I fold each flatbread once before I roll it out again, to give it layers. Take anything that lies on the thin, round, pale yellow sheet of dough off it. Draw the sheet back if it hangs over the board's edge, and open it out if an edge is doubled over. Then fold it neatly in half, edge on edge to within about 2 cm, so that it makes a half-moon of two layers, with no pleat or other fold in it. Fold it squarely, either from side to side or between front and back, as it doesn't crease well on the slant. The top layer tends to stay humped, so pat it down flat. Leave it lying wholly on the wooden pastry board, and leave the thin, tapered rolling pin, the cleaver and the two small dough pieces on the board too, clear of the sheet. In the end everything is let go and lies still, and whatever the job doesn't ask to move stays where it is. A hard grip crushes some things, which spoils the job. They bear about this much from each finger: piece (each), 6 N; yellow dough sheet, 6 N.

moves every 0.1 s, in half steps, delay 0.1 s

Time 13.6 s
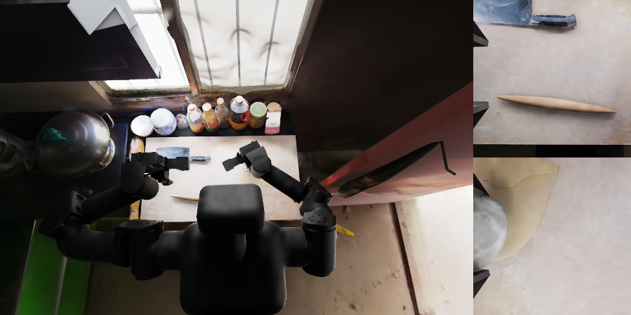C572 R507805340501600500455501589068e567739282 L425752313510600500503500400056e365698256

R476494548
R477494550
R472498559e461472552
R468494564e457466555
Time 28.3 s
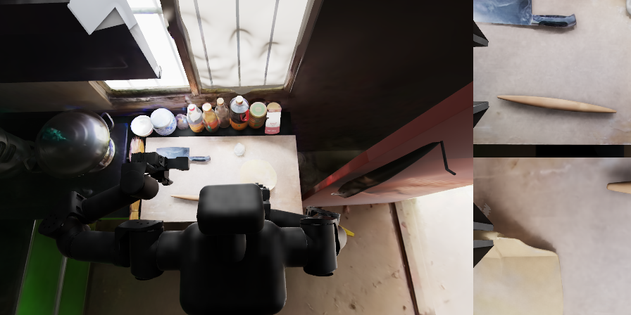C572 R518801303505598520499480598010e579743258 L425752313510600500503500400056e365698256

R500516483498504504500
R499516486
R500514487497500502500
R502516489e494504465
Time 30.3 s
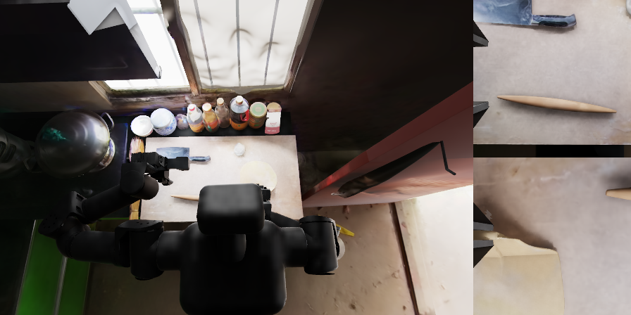C572 R518799303505598519500481598010e576745247 L425752313510600500503500400056e365698256

R495448546505498496500
R496454561506496498500
R497462565506496498500
R499476546e472508496
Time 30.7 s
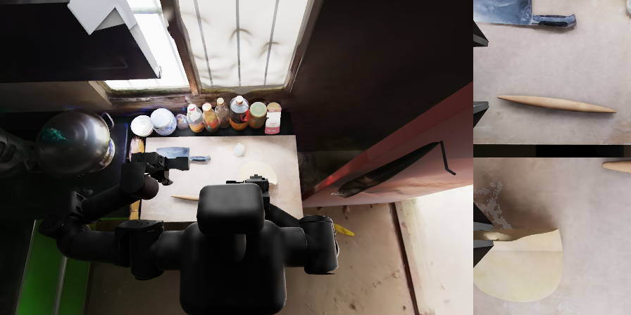C572 R517790311507597522496478598010e571747247 L425752313510600500503500400056e365698256

R499488548501498502500
R499496561497496500500
R501490562
R499500561494496499500
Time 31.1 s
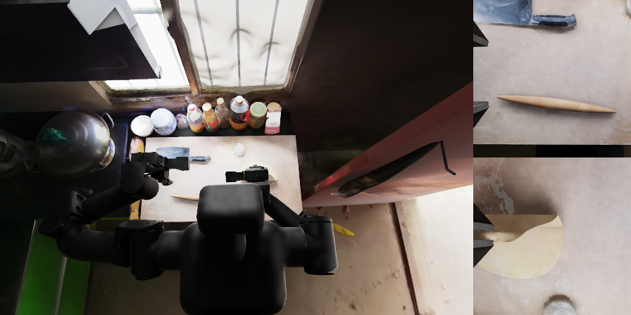C572 R516787323507597522492478597010e566748252 L425752313510600500503500400056e365698256

R498514567486494501500
R502510566487498500500
R501518562486498501500e470494550
R498534557481498502500e475490559
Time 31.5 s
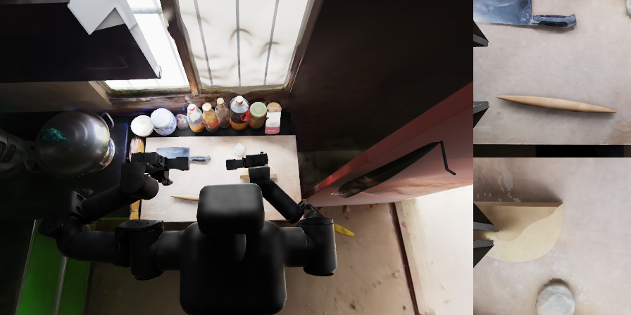C572 R516791333505599512489488599010e563747261 L425752313510600500503500400056e365698256

R500528550486500501500
R501526542490500500500
R500530533488498501500
R502528526488500501500e507480550
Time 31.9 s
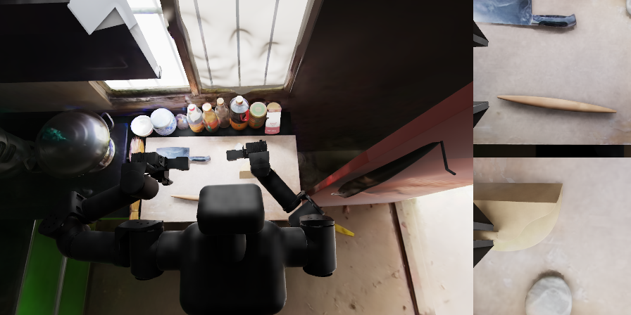C572 R515797340504600502488498599010e559746270 L425752313510600500503500400056e365698256

R503514520e520480543
R509512518499498498500
R504516512497498500500
R504516509
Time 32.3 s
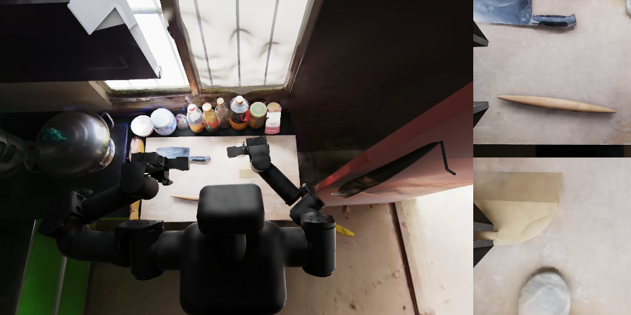C572 R515803344503600495487505599010e560743277 L425752313510600500503500400056e365698256

R500510510497500500500e510486527
R499508508e516482531
R508506514
R504510509500500500500
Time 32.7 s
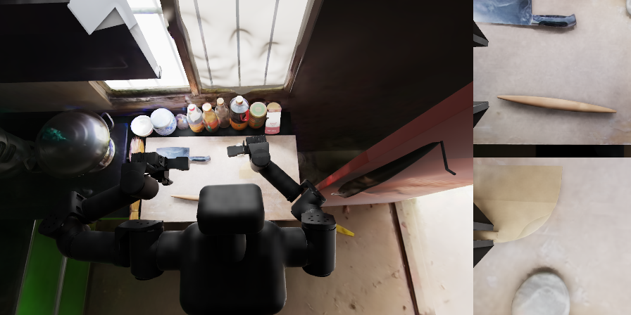C572 R515805344502600493487508599010e561741280 L425752313510600500503500400056e365698256

R505512506
R502504506e510492513
R501498504e511492512
R506496508
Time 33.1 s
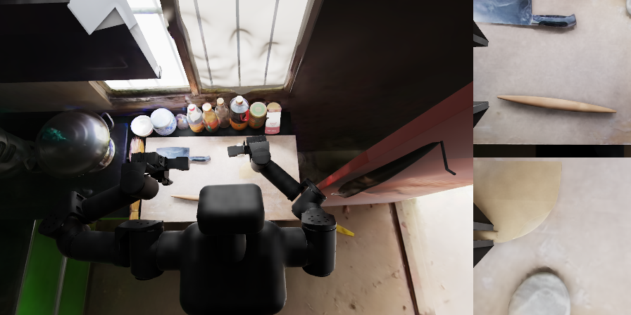C572 R515808344501600491487509599010e561740282 L425752313510600500503500400056e365698256

R502496506
R502496506
R502496506
R502498503
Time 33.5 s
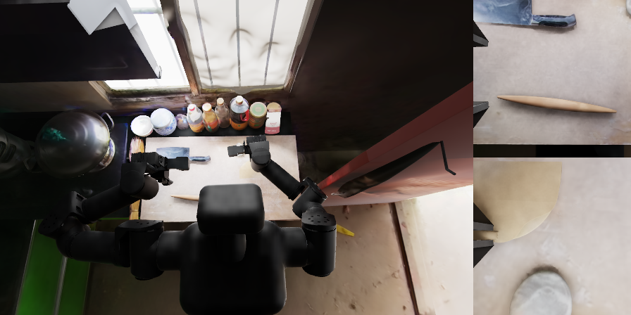C572 R515807345502600492487508599010e562740282 L425752313510600500503500400056e365698256

hold
hold
hold
R500500500500500500513
R500500500500500500513
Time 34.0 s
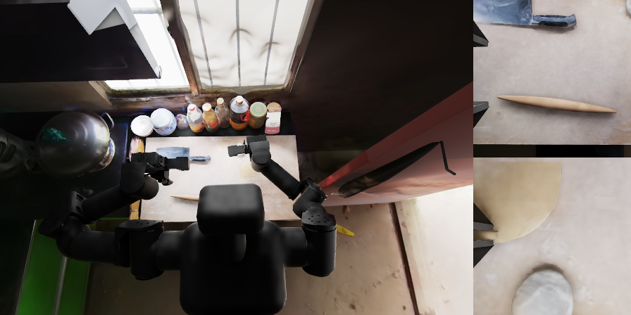C572 R515807345502600492487508599010e562739282 L425752313510600500503500400056e365698256

R500500500500500500509
hold
hold
hold
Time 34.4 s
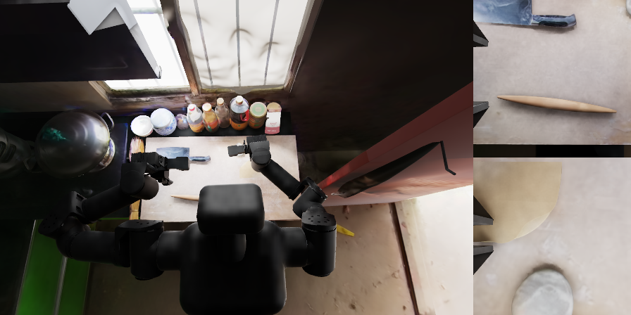C572 R515807345502600492487508599022e562739282 L425752313510600500503500400056e365698256

hold
R500482500
R500464500
R506470481494500502500
R512486459486500501500e534490505
R518498444480502500500e538488504
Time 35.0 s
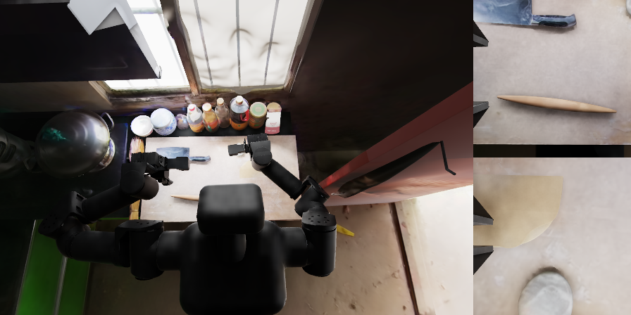C572 R516802342501599489487511599022e565739283 L425752313510600500503500400056e365698256

R518496451483500498500
R513496460487500500500
R507510470491502502500
R506522478493502500500e516490508
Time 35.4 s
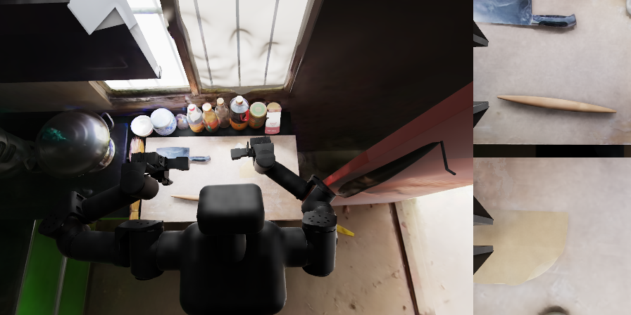C572 R519802334502598479488521597022e570737283 L425752313510600500503500400056e365698256

R502524483e516486515
R508510497
R504510499
R503512500
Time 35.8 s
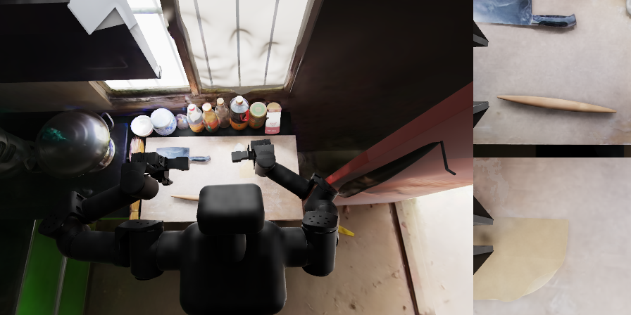C572 R519805331501597476488524596022e572736284 L425752313510600500503500400056e365698256

R500514497e505488516
R498516497e506486518
R504512505
R502512503
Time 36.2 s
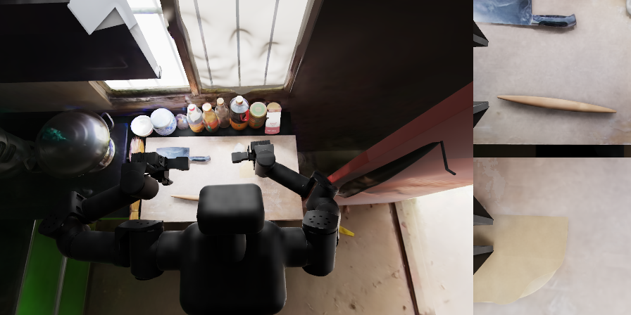C572 R519808331501597476488524596022e573734286 L425752313510600500503500400056e365698256

R499508498
R498504497e502494506
R498502497e502494506
hold
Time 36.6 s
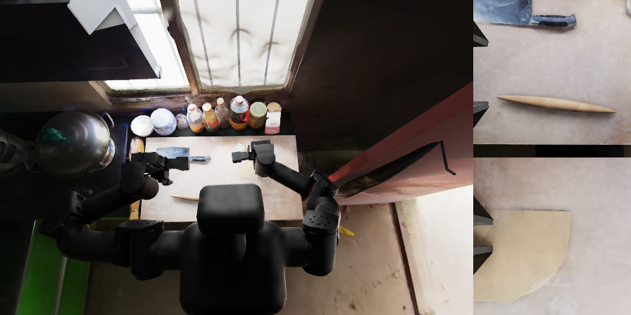C572 R519809331501597476489524597022e573734287 L425752313510600500503500400056e365698256

R500502497
R500502497
R500502497
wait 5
R499474498
R499446498
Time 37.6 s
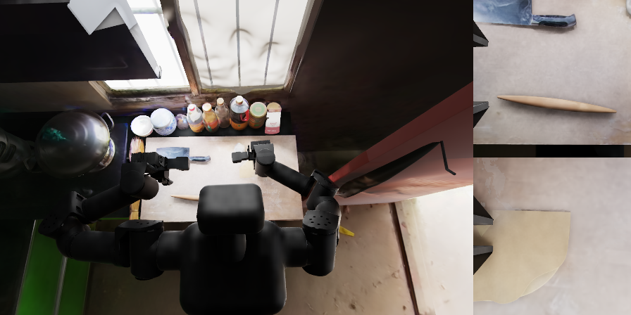C572 R520808330501597475489525596022e573733287 L425752313510600500503500400056e365698256

R494430519512496496540
R490428533524494492540e514460542
R482430536530492490540e504454552
R484428542535490486540
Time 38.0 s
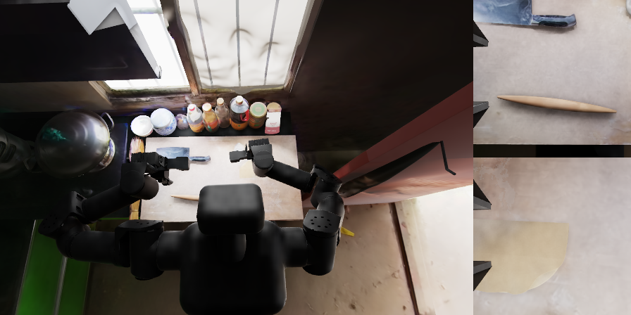C572 R519798331505598481488520597052e576730291 L425752313510600500503500400056e365698256

R482434539532492486531
R478440534529492488518
R484462522518494494505e488466537
R491482512507498500500e497476522
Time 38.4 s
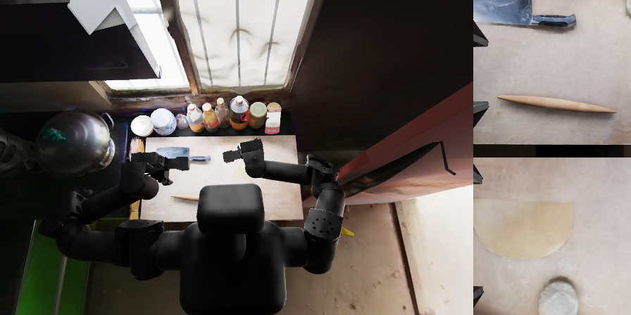C572 R516786338516599503483500599095e574723299 L425752313510600500503500400056e365698256

R497488510
R496492508
R496492505
R496492505
R496494505
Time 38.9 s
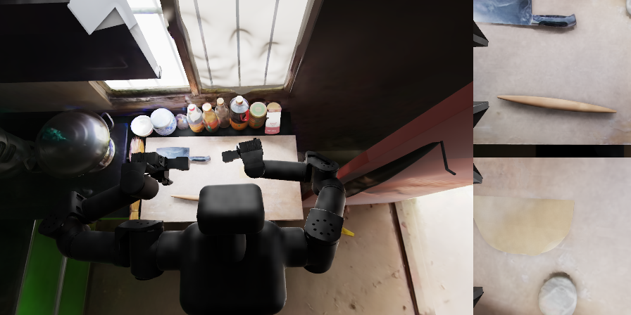C572 R516785339516599504482498598095e574720301 L425752313510600500503500400056e365698256

R498498504
hold
hold
hold
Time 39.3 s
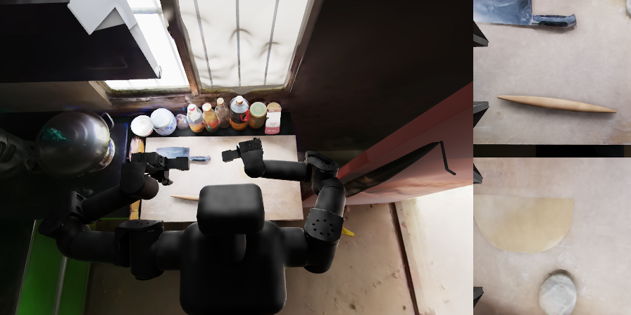C572 R515785339516599505483498598095e574720302 L425752313510600500503500400056e365698256

hold
hold
hold
hold
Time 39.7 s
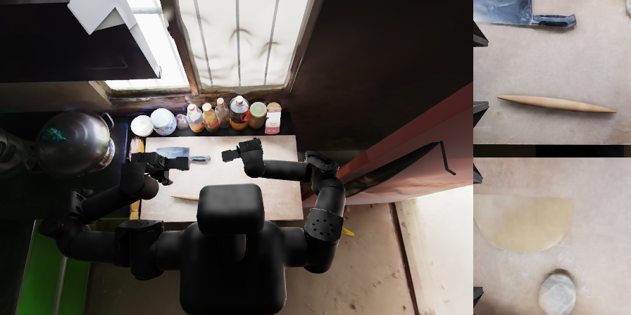C572 R515784339516599505483498598095e573720302 L425752313510600500503500400056e365698256

hold
hold
hold
hold
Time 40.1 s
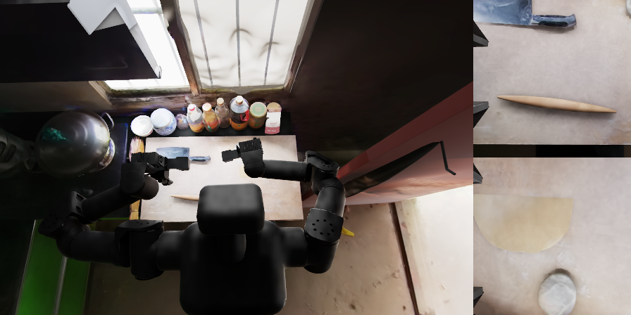C572 R515784339516599505483498598095e573720302 L425752313510600500503500400056e365698256

hold
hold
hold
hold
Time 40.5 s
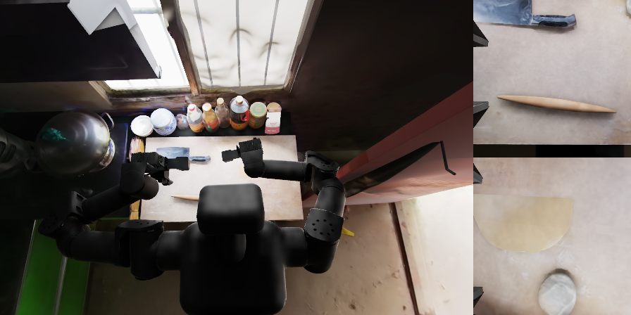C572 R515784339516599505483498598095e573720302 L425752313510600500503500400056e365698256

done
